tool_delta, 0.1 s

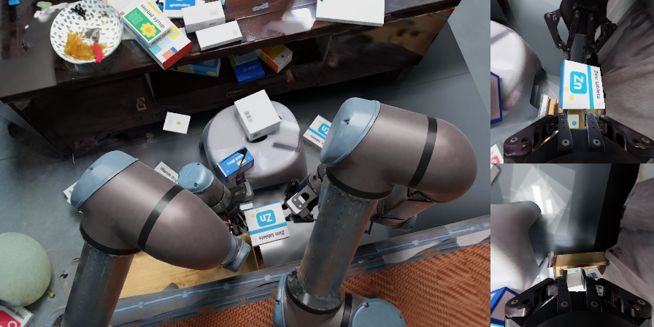R 118 1385 312, -46 85 -26, 25 -16 -96, 32. L -6 1385 280, 37 91 -17, 25 -28 -93, 32. Camera 1695, 0 95 32, 100 0 0

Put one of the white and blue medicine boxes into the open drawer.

R485502507501499500500 L488502494500501500499
